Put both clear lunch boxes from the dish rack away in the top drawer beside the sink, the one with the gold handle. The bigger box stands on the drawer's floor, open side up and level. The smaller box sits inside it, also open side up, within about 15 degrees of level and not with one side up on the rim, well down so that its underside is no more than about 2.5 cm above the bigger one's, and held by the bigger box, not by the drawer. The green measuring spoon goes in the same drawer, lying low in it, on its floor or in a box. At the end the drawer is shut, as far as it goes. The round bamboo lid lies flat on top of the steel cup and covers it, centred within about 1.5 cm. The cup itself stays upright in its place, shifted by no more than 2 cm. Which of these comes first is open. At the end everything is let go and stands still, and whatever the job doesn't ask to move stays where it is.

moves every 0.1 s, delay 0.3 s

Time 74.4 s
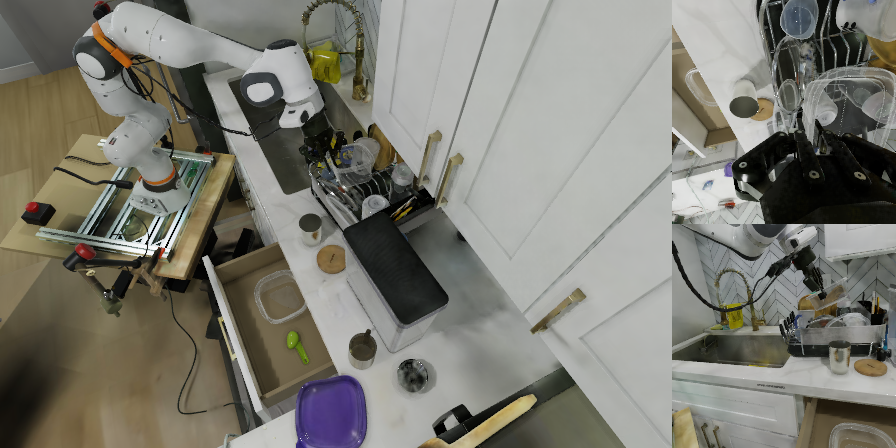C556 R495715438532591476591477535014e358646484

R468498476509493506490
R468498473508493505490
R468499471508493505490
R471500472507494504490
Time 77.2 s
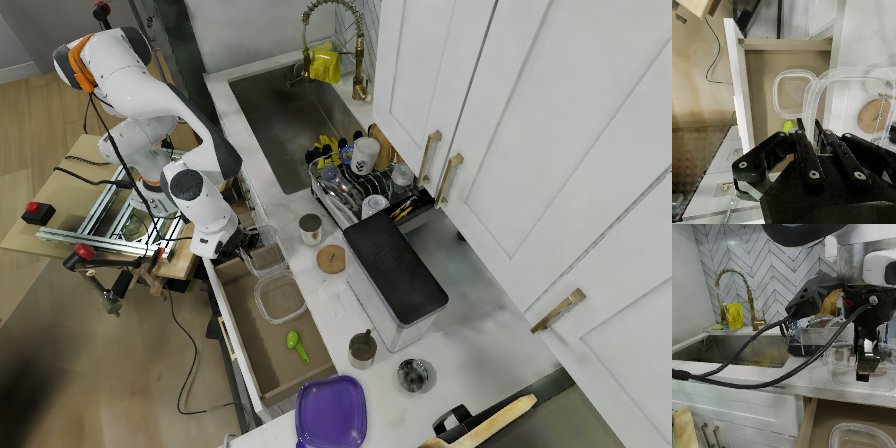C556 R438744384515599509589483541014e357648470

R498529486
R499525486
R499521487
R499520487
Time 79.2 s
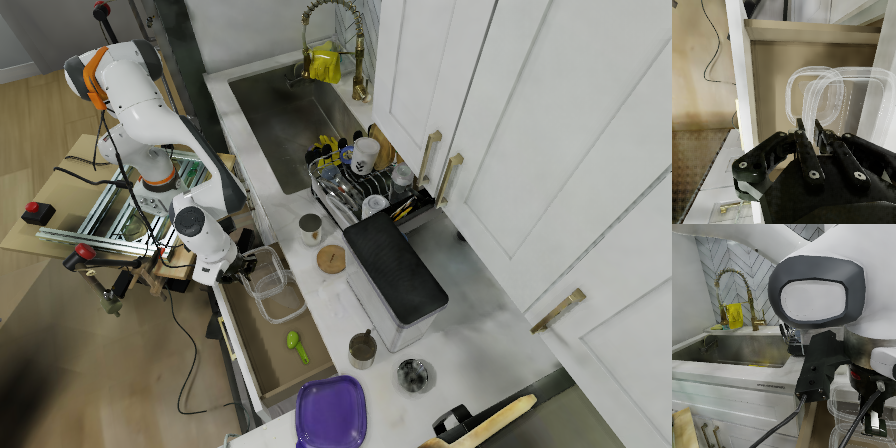C556 R433769378515599508589483543014e365651464

R504499499
R502499500
hold
hold
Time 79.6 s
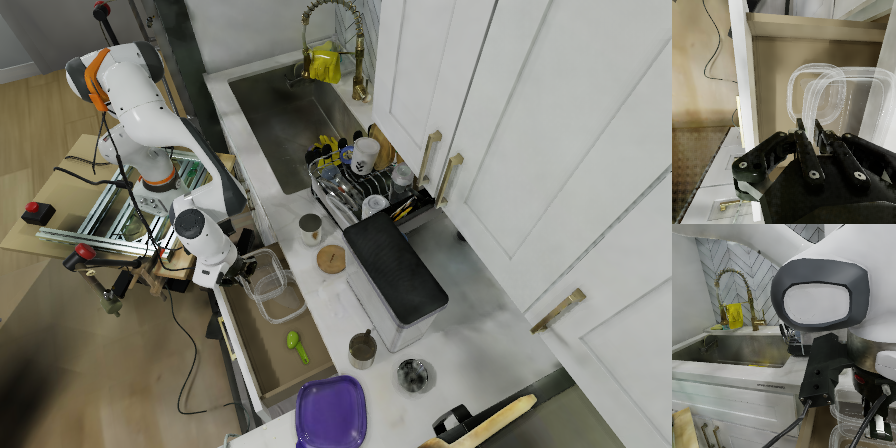C556 R434769377515599507588483544014e365652463

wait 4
R500511501
R500522501
R500532501500500501490
R500539500
R501541501498499502490
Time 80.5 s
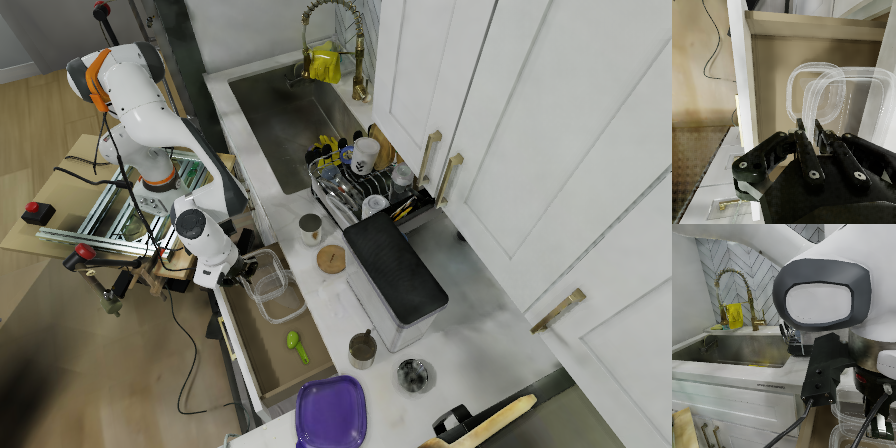C556 R434770377515599508589483543014e367653462

R501541501
R504538503
R507536504
R511532506
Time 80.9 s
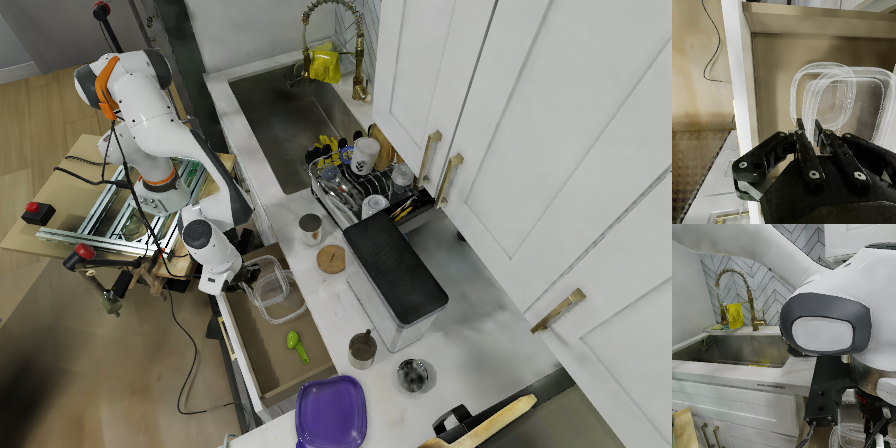C556 R434781377513599508589485543014e371656459

R514529508
R517526509
R518525509
R516526507
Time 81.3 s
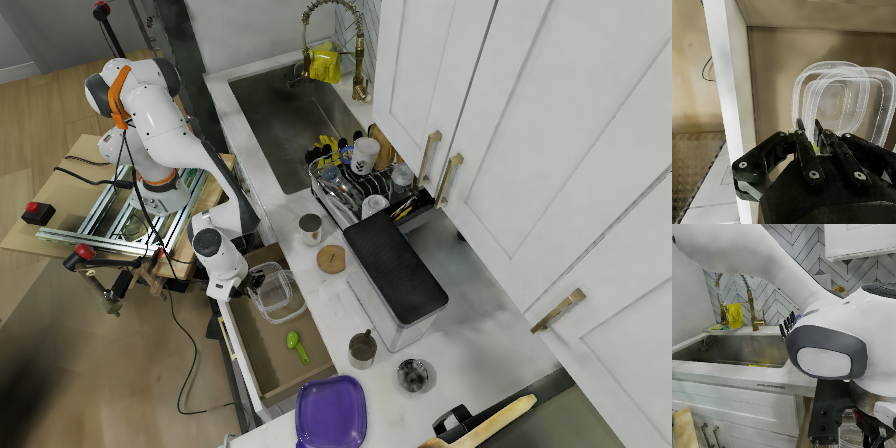C556 R436791378512599507589486543014e376659456

R514528504
R510528501
R507527499
R505523498
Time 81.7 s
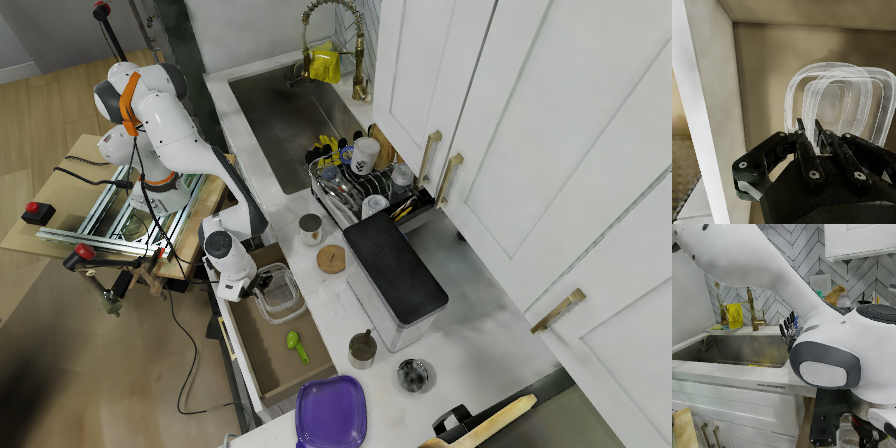C556 R440799381512599507589486543014e381662454

R504519498
R504515498
R504512498
R504509498
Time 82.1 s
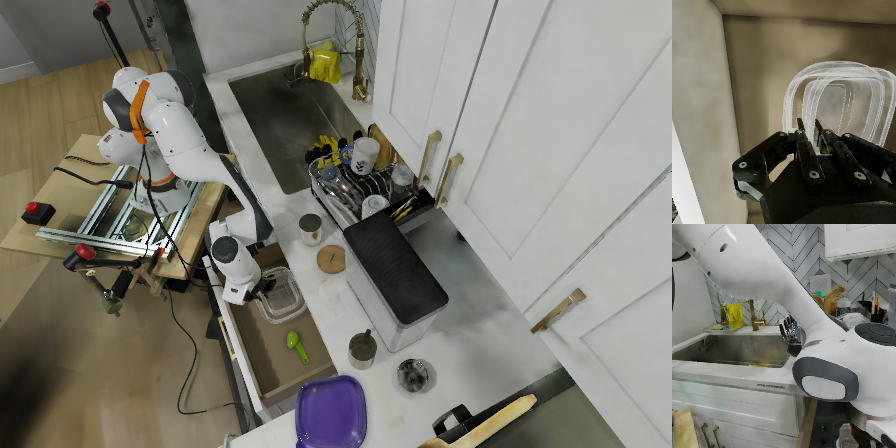C556 R441806381511599507589487543014e384666452

R503509498
R503509499
R503509499
R503507499
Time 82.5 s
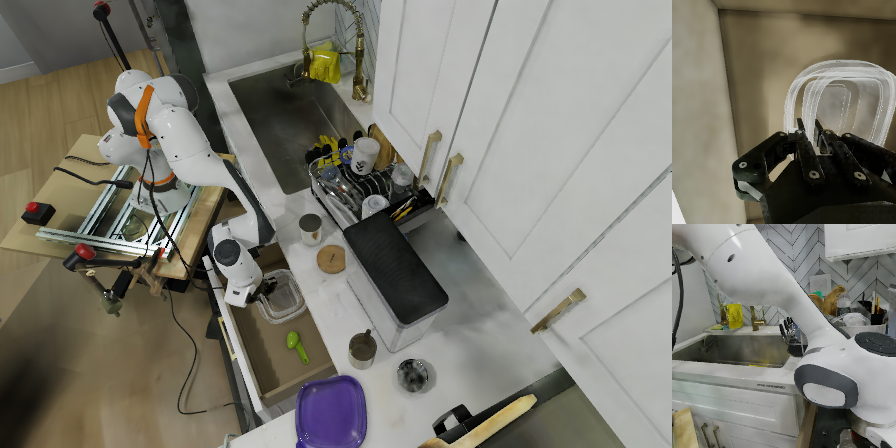C556 R441809381511599507589487543014e386668451

R503504498
R502502498
R502501498
R502501499
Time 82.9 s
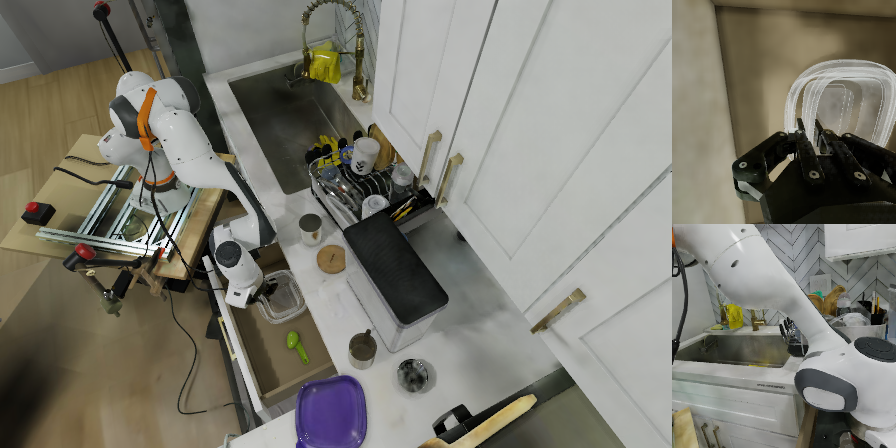C556 R441811381511599507589487544013e386669451

R502501499
hold
hold
hold
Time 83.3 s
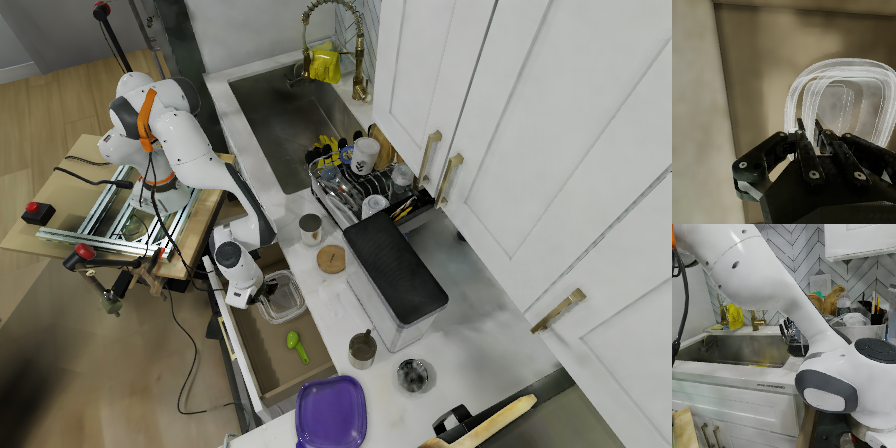C556 R442812381512599507589486544013e386669450

hold
hold
hold
hold
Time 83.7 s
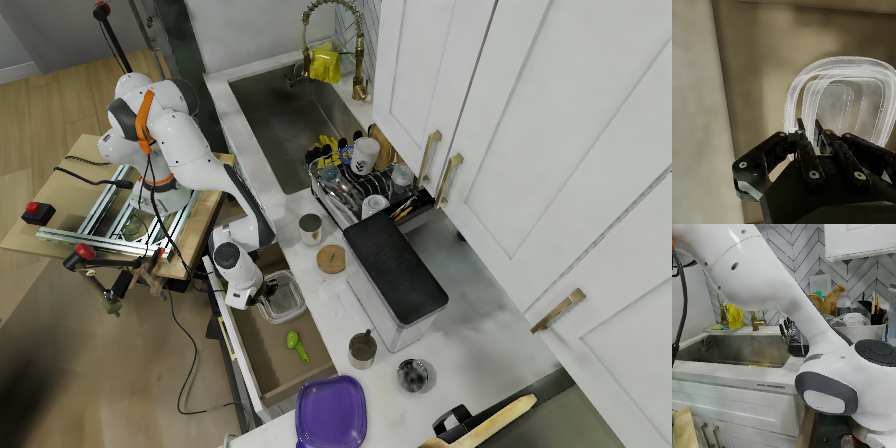C556 R442812381513599507589485544013e386669449

hold
R500500501500500501514
R500500501500500501514
R500500501500500501514
R500500501500500501506
R500500501
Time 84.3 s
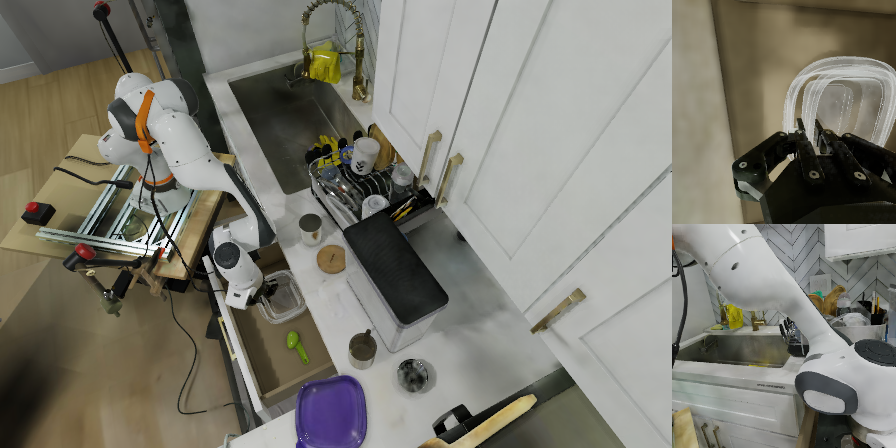C556 R442812381513599507589485544021e386669449

R500500501
R499500500
hold
hold
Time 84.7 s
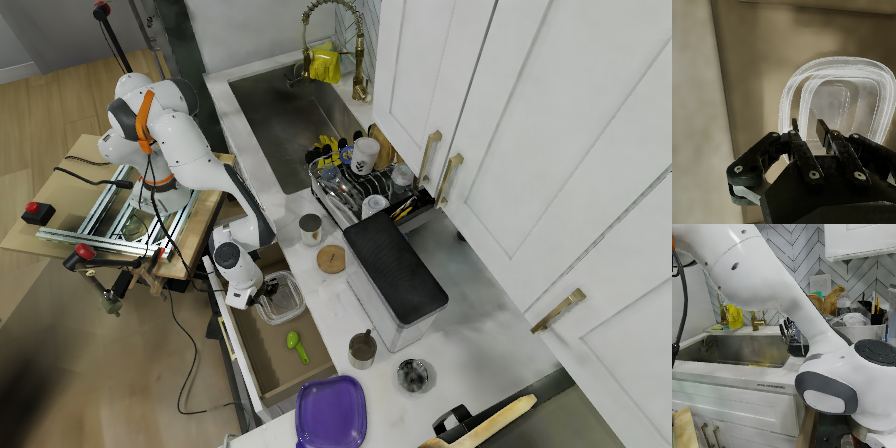C556 R442812381513599507589485544027e386669449

R498500499
R498500499
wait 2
R500487500
R500474501
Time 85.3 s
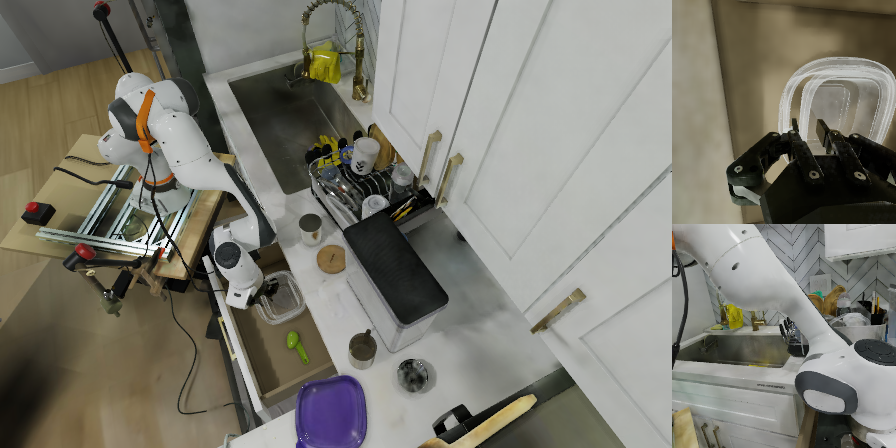C556 R442812381513599507588486544027e386669450

R498459500500495499500
R496448500499489499500
R492442500499482498500
R488441501498476498500
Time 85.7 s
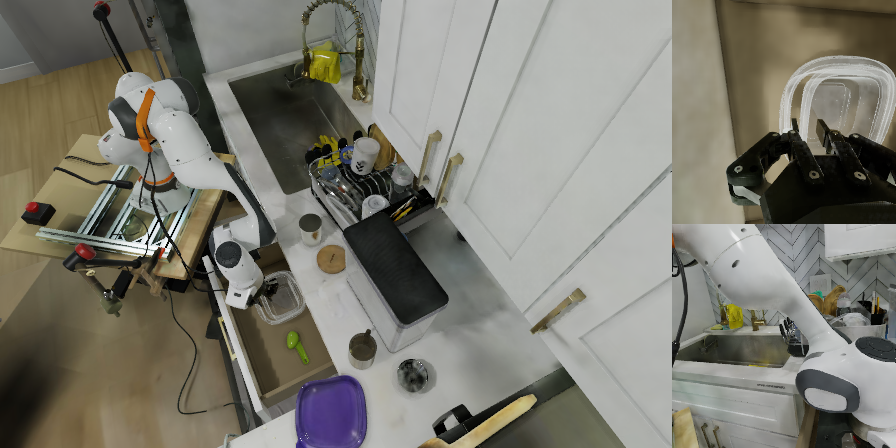C556 R442809380511599506588487545027e385667451

R484446502498473498500
R480452502498472498500
R474460503499471498505
R469467503499471498505
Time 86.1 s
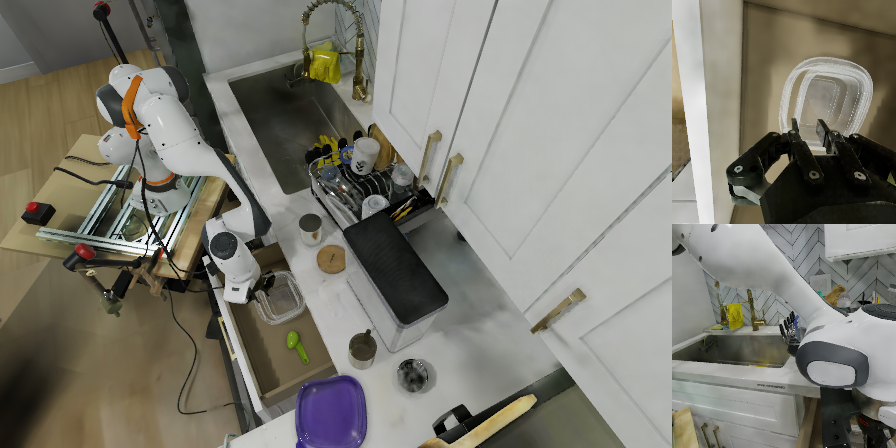C556 R441793378510599505579489561027e379661455

R465474503498470498509
R462479503498470498505
R459484504498470498510
R458488505498470498506
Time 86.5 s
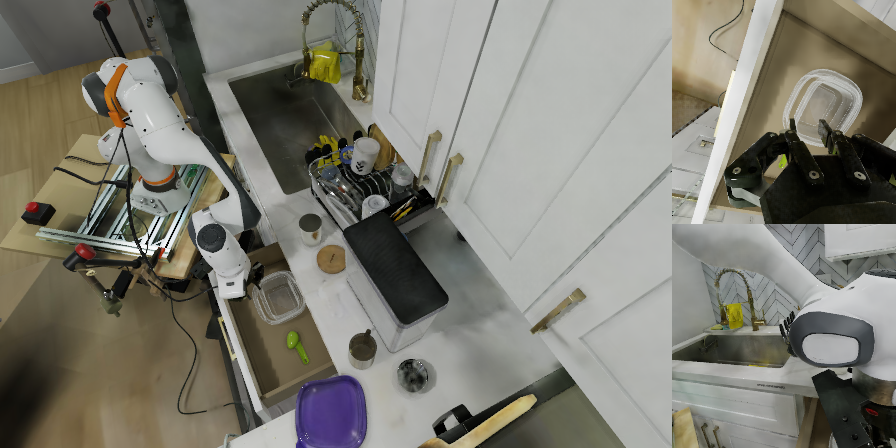C556 R434784376509599506559490580033e372657457

R456491505498470498511
R455493505497470498507
R454494504497470497512
R454494504497470497507
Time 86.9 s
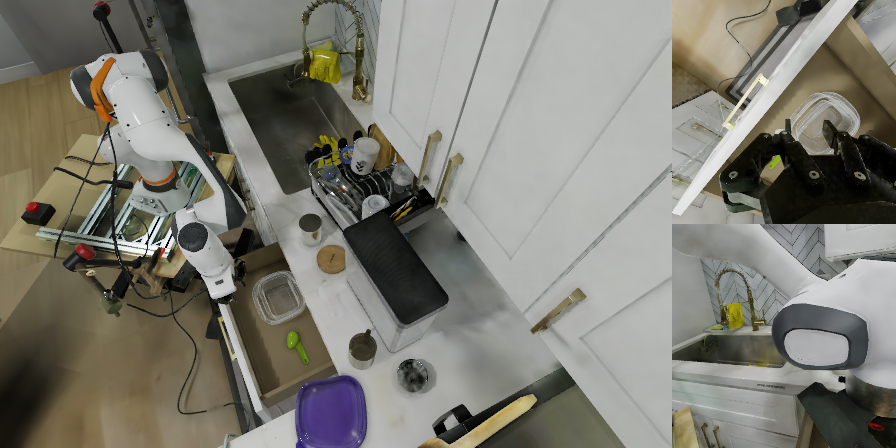C556 R423782375507600506535492593045e367654459

R455495503496470497512
R457496502496470497507
R463503502496470496510
R468509502495471495500
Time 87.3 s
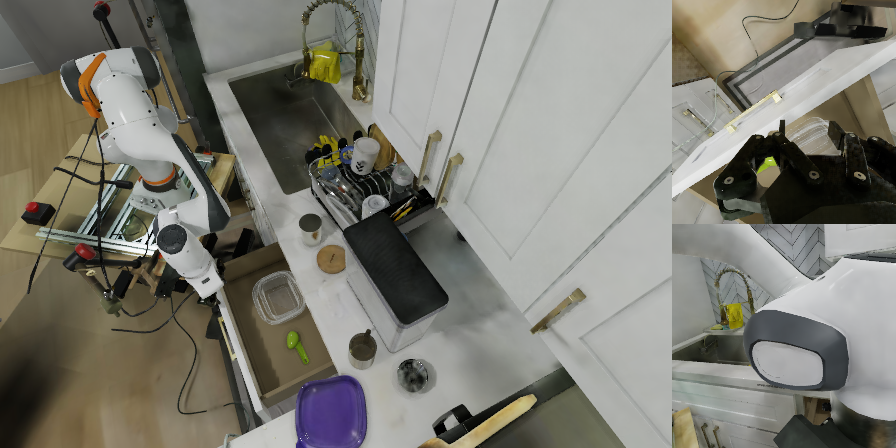C556 R409782374506600507508493599059e362652460

R479519503496473495500
R488527504496475494500
R500532504497478493500
R507537503498481492500
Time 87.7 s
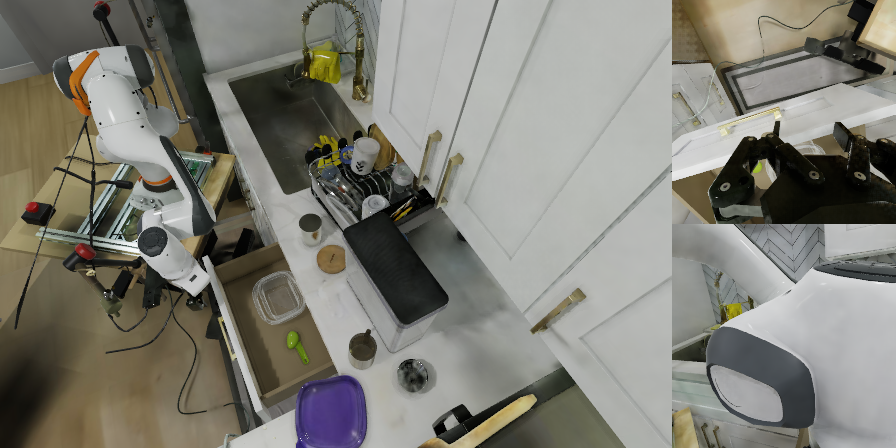C556 R398785374505600506481495598070e360651460

R519531506499485490500
R528524509501489488500
R535513511502493486500
R539505512503495485500
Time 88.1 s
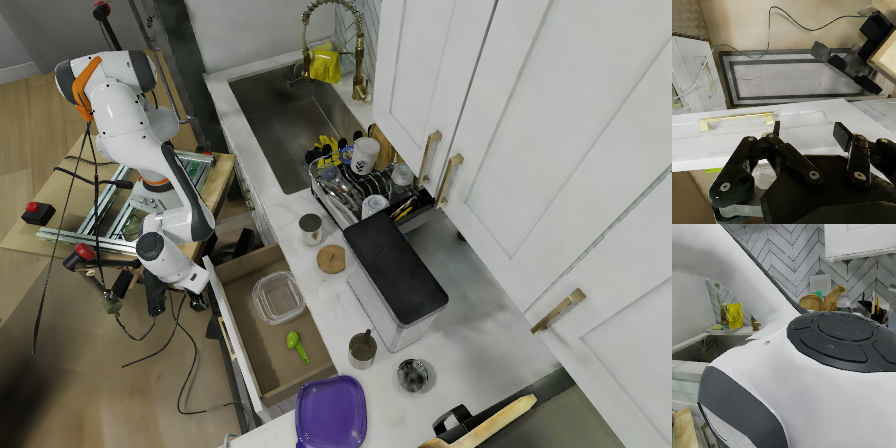C556 R398794377509599507462496593070e362653457

R543500512503497484500
R549498516504498484500
R553498518505499484500
R554497519506499484500
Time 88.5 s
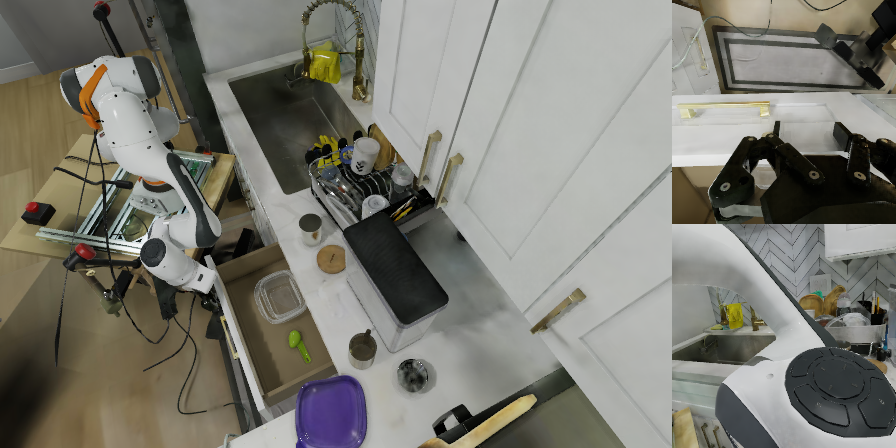C556 R405799381519597511458498591070e364655454

R554497519506499483500
R552497518506498483500
R551497518506498483500
R550497517506499483500
